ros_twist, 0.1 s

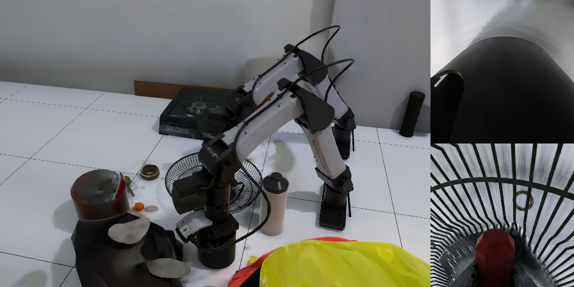R 386 169 34, 34 17 -92, -80 -47 -38, 19. L 267 464 53, 0 -1 -100, 73 -68 1, 18. Camera 58 1126 775, 26 -81 -53, -95 -31 0

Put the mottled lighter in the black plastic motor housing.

right_twist: {linear: {x: 0.000, y: 0.000, z: 0.000}, angular: {x: 0.00, y: 0.00, z: 0.00}}
right_gripper: {position: 0.000}
left_twist: {linear: {x: 0.000, y: 0.000, z: 0.000}, angular: {x: 0.00, y: 0.00, z: 0.00}}
left_gripper: {position: 0.000}
